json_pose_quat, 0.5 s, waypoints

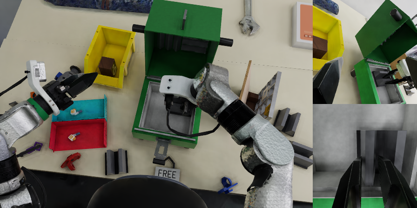R 348 -51 70, 3 26 -97, 100 -9 0, 15. L 349 190 193, 80 -57 -17, -31 -64 70, 75. Camera 81 -3 683, 40 4 -92, 11 -99 0
{"right": {"position": [0.348, -0.051, 0.070], "rotation": [0.087, -0.733, -0.668, -0.098], "gripper": 0.015}, "left": {"position": [0.349, 0.190, 0.193], "rotation": [0.416, 0.763, 0.064, 0.491], "gripper": 0.075}}

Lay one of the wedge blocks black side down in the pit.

{"right": {"position": [0.347, -0.052, 0.068], "rotation": [0.089, -0.733, -0.668, -0.094], "gripper": 0.030}, "left": {"position": [0.348, 0.190, 0.193], "rotation": [0.416, 0.762, 0.064, 0.491], "gripper": 0.076}}
